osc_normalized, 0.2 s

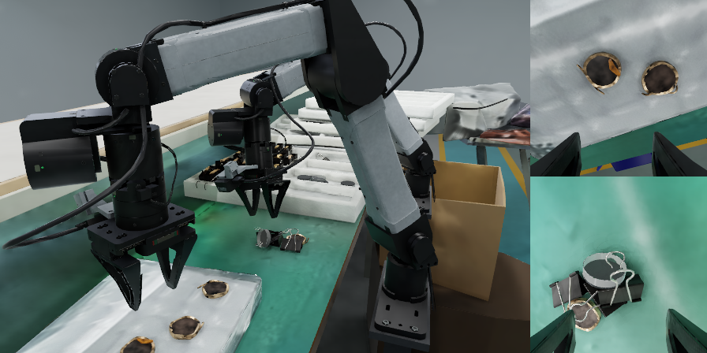R 296 95 67, -16 22 -96, 89 -39 -23, 63. L 280 493 131, -1 0 -100, -33 -94 1, 51. Camera 1 836 411, 34 -88 -32, -93 -36 -1

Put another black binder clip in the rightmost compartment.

[-0.014, 0.021, -0.088, -0.001, -0.004, -0.007, -0.27, 0.000, 0.000, 0.000, 0.000, 0.000, 0.000, -0.01]
